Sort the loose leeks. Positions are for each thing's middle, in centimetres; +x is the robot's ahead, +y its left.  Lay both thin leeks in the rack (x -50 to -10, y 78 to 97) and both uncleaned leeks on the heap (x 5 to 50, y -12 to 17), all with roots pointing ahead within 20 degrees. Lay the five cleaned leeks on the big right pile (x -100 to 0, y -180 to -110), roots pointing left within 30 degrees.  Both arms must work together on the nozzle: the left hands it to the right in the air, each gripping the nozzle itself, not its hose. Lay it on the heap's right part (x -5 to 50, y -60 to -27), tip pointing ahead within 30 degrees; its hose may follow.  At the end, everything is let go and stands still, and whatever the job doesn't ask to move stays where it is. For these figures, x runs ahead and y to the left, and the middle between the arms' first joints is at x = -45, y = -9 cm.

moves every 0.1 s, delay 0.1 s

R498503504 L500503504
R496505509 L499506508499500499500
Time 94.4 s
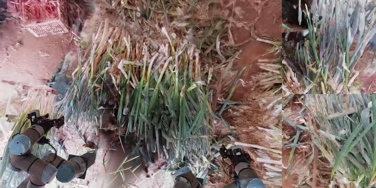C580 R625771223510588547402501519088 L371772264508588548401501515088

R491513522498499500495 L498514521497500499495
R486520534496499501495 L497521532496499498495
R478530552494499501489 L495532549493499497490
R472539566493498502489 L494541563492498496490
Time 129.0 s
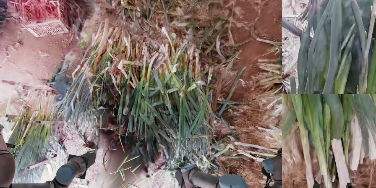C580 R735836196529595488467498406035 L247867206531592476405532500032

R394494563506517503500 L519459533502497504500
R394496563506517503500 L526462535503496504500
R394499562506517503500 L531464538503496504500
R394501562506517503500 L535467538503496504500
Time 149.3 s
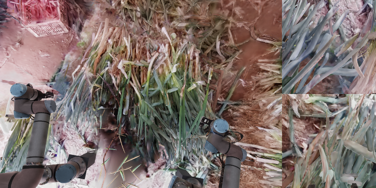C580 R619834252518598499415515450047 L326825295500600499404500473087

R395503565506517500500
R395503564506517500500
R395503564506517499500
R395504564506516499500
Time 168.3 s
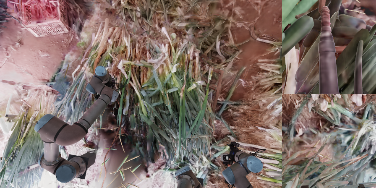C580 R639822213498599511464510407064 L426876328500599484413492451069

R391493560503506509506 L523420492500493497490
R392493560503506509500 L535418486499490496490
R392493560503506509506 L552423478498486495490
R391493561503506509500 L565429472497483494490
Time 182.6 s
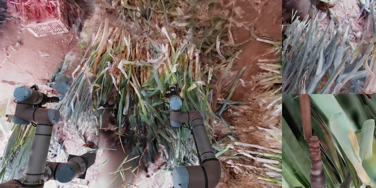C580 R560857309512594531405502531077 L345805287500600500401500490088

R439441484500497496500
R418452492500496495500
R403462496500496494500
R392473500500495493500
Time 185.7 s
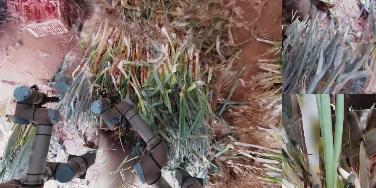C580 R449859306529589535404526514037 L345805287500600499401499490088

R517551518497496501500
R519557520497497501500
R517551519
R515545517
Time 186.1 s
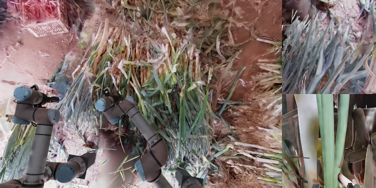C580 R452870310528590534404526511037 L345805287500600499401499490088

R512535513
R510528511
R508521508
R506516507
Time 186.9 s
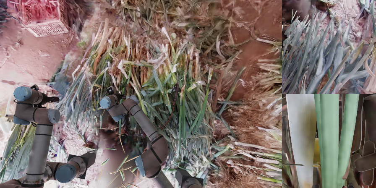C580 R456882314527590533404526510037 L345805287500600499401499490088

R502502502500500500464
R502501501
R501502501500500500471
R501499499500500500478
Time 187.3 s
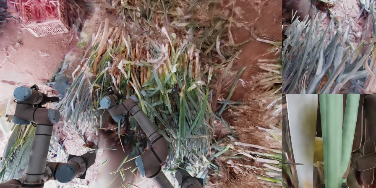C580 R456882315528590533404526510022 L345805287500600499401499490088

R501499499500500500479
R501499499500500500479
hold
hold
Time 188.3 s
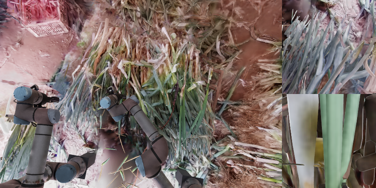C580 R456882314528590533404526510021 L345805287500600499401499490088

R507440500502500500490
R512426500503500500481
R524415498505500500483
R535408496507500499485
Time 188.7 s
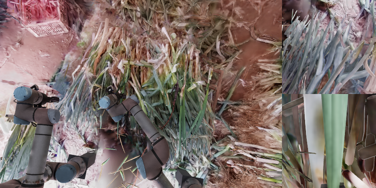C580 R457872314528590533404526510016 L345805287500600499401499490088

R542404495509499499485
R546403494510499499486
R544412494509499499490
R540422494508500499490
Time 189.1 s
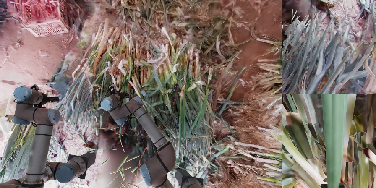C580 R466849313528587539404526511015 L345805287500600499401499490088

R531439496506500500490
R524453497505500500490
R516469499503500500490
R510480500
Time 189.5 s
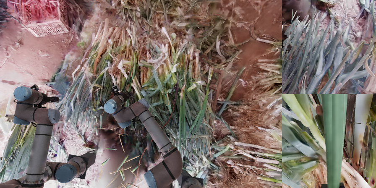C580 R474833311529585544404526512015 L345805287500600499401499490088

R506488500
R504492501
R503494501
R502496501
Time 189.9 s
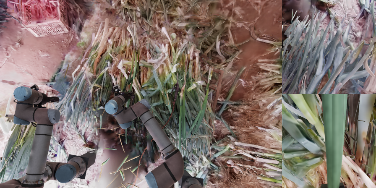C580 R476830311529585545404526512015 L345805287500600499401499490088

R501497501
hold
hold
hold
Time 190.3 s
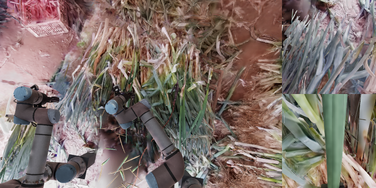C580 R476829312529584545404526512015 L345805287500600499401499490088

hold
R506501499
R512500498
R531499495501499500490
R548498492501498500490
R573497488501497500490
R592496485501496500490
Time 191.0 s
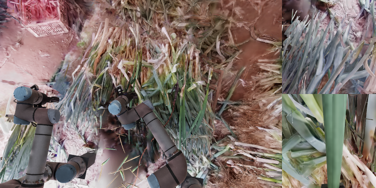C580 R483829311528584546404526512015 L345805287500600499401499490088

R608495482500495500490
R617495480500495500490
R623495479500495500490
R625495478501495500490
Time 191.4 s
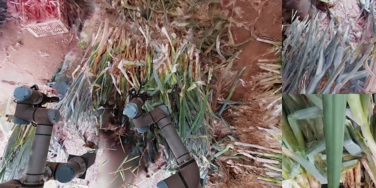C580 R507827308527584547404526509015 L345805287500600499401499490088

R626495478501495500490
R626495477501495500490
R626494477501495500490
R626494477501495500490
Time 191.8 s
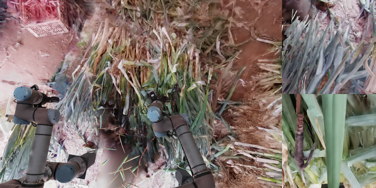C580 R538826304524584549403525505015 L345805287500600499401499490088

R626494478501495500490
R626494478501495500490
R626495478501495500490
R626495477501494500490
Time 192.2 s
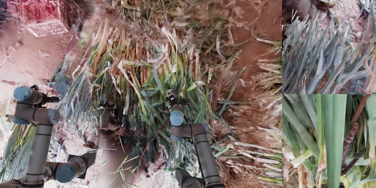C580 R569824300522583551403525501015 L345805287500600499401499490088

R625494474501493500490
R624494471500492500490
R623494465500491500490
R621493461500490501490
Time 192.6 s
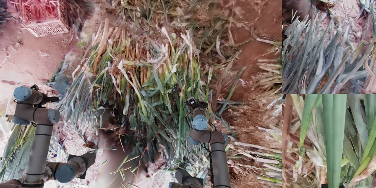C580 R600822295520583552403525496014 L345805287500600499401499490088

R619493455500488501490
R617493451500487501490
R615493445500485501490
R612493441500484502490
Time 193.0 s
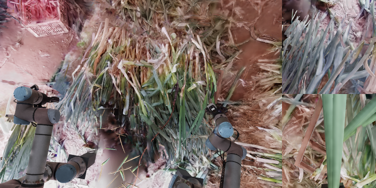C580 R629820285514583553404525487014 L345805287500600499401499490088

R609492435499482502490
R606492431499481502490
R604491427499479502490
R603489425500479502490
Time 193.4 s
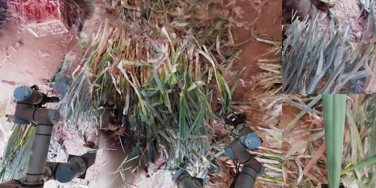C580 R656819271505584554407523472014 L345805287500600499401499490088

R602489423500478503490
R601489423500478503490
R601491422499478503490
R600491421499478502490
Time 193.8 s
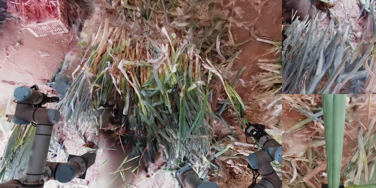C580 R682816253494585553413521456014 L345805287500600499401499490088

R598492418499478502490
R596493416498477501490
R593494412498477500490
R590496408497477499490
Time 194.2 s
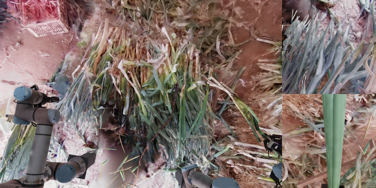C580 R707814234483586549423519440014 L345805287500600499401499490088

R585498404496477498490
R582499400495477497490
R577501396495477496490
R574502393494477495490
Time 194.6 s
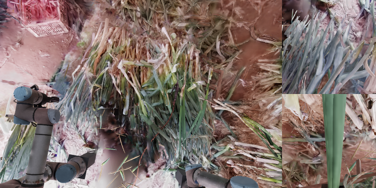C580 R728813212476588542436519425014 L345805287500600499401499490088

R569504390494477494490
R565505388493478493490
R563506386493478492490
R561507385493478491490
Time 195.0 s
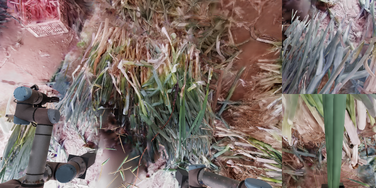C580 R746814186474591533452517414014 L345805287500600499401499490088

R560507385493478491490
R560507385493478491490
R556509394493480492490
R553512403494482493490
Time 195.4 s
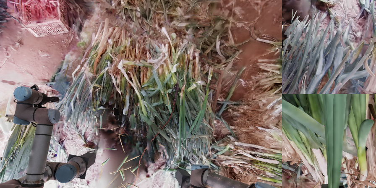C580 R762815159477595523471515406014 L345805287500600499401499490088

R549524422496486495490
R546536439497490497490
R537541458498494498490
R529542472499497499490
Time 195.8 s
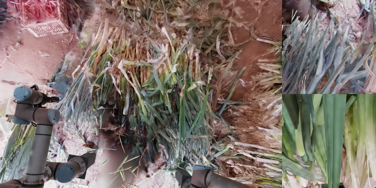C580 R774819139479596516483513402014 L345805287500600499401499490088

R519538484
R511533491
R506524495
R502517498
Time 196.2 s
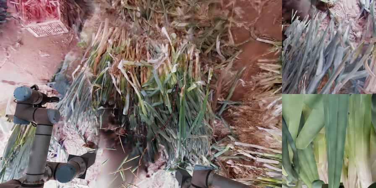C580 R780828134480597515485512402013 L345805287500600499401499490088

R501511499500500501524
R500507500500500501525
R499505500500500501525
R499504500500500501525
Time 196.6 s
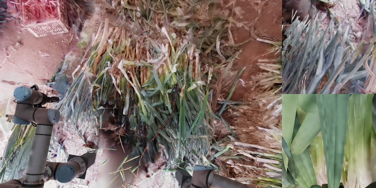C580 R781830133480597515485512402014 L345805287500600499401499490088

R499503500500500501521
R499503500500500500506
hold
hold
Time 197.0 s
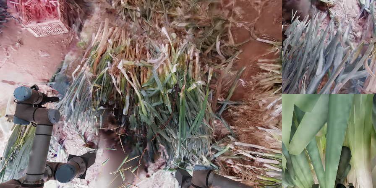C580 R780831133479597515485512402038 L345805287500600499401499490088

hold
R501497500
R501496500
R501497500
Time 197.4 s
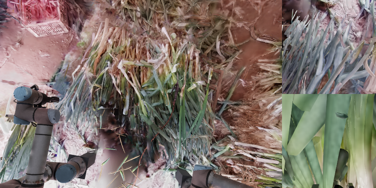C580 R780832133479597515485512402037 L345805287500600499401499490088

R501498500
hold
hold
hold
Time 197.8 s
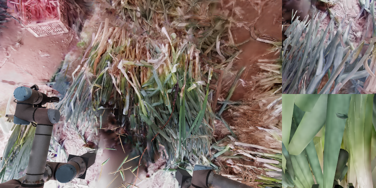C580 R780832133480597515485512402037 L345805287500600499401499490088

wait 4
R501496499
R502490499
R505474496
R508461494
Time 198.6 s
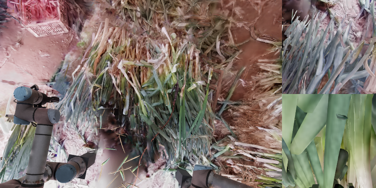C580 R781830133480597515485512402037 L345805287500600499401499490088

R506446495
R503436498500502501500
R490439509500505501500
R477445520499507501500
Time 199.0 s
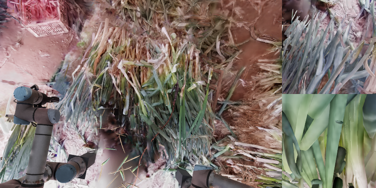C580 R782818132480597515485512402037 L345805287500600499401499490088

R457458537499511501500
R441467552498514501500
R427478564498516502500
R418485571498518502500
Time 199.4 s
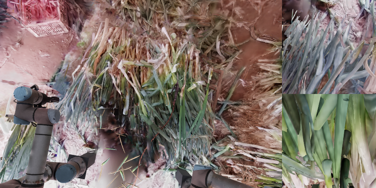C580 R774807139480597516477511403037 L345805287500600499401499490088

R412491575498519502500
R409496577497520502500
R407501578497520502500
R407505578497520502500
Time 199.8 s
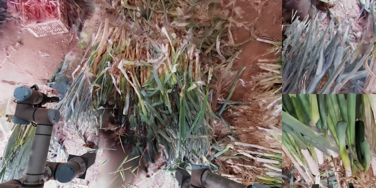C580 R754804156481597517461508408037 L345805287500600499401499490088

R407509578497520502500
R407512578498520502500
R408515578498520501500
R408516578498520501500
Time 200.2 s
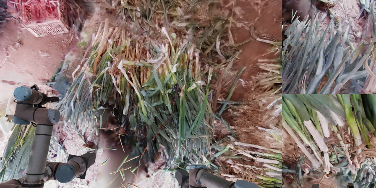C580 R731805175482597518446505416037 L345805287500600499401499490088

R408517577498520502506
R407518577497520502506
R407518577497520502507
R407518577497520502507
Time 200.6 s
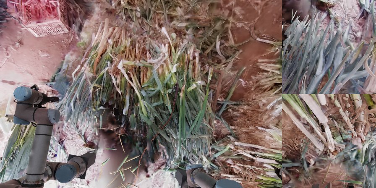C580 R709809193484597518433503426039 L345805287500600499401499490088

R408518577497520502505
R408518576498520502500
R408517576498520502500
R408517576498520502500
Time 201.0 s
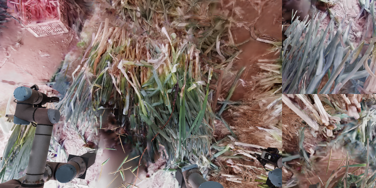C580 R687813212486597519421500438044 L345805287500600499401499490088

R408517576498520502500
R407517576497520502500
R407518576497520502500
R407518576497520502500
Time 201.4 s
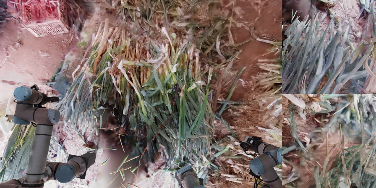C580 R665817230487597519412498453045 L345805287500600499401499490088

R407518576497520502505
R407518576498520502505
R407518576498520502506
R407518576498520502506
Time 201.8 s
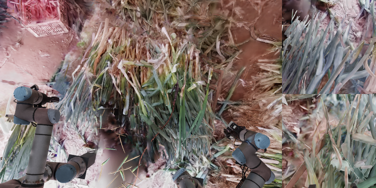C580 R643821249489598519405496468046 L345805287500600499401499490088

R407518576497520502505
R408517576497520501500
R408517576497520501500
R408517576498520501500
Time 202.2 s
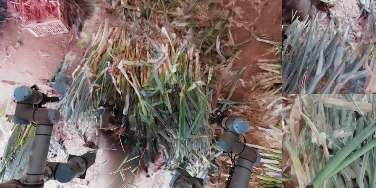C580 R620825267491598518401493485051 L345805287500600499401499490088

R409517575498520502500
R410517574498519502500
R419515567498517502500
R428514559498515501500
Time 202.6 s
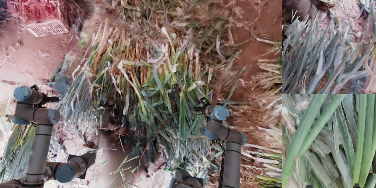C580 R599829284492598517400492502052 L345805287500600499401499490088

R444511546499512501500
R458508534499509501500
R472505522499506500500
R483503513500503500500
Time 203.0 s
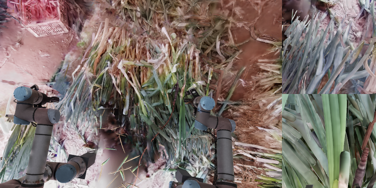C580 R584831296493598517401491513052 L345805287500600499401499490088

R491502507
R495502503
R498501502
hold
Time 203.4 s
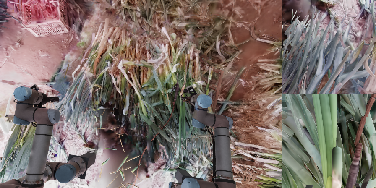C580 R581832298494598517401491515052 L345805287500600499401499490088

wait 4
R500506499
R500512499
R500528497500498501500
R500544496499497502500
